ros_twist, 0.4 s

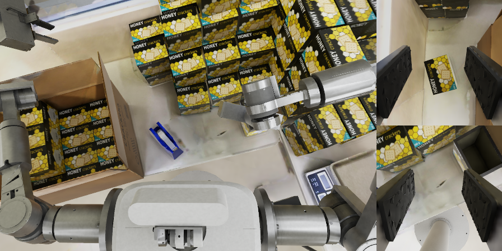R 347 -168 373, 42 2 -91, -21 -97 -12, 40. L 602 474 471, 28 -36 -89, -94 -30 -17, 46. Camera 52 -37 1179, 29 5 -95, 0 -100 -5

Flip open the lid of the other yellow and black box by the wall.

right_twist: {linear: {x: 0.000, y: 0.000, z: 0.000}, angular: {x: 0.00, y: 0.00, z: 0.00}}
right_gripper: {position: 0.040}
left_twist: {linear: {x: 0.027, y: -0.033, z: -0.116}, angular: {x: 0.05, y: 0.37, z: 0.02}}
left_gripper: {position: 0.045}
